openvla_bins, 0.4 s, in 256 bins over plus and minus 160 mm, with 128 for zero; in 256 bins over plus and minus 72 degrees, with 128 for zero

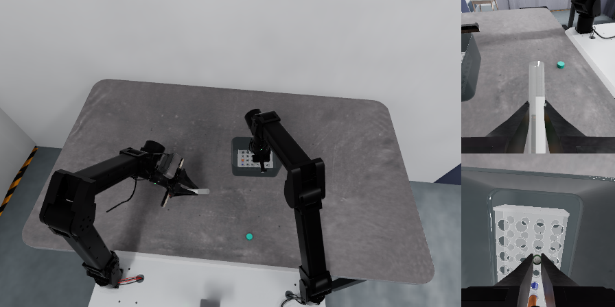R 106 23 1051, 3 48 88, 5 87 -48, 9. L -116 121 899, 87 42 24, -25 82 -52, 16. Camera 942, 3 -54 -84

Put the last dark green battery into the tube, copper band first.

129 127 124 127 133 125 0 128 128 128 128 128 128 0
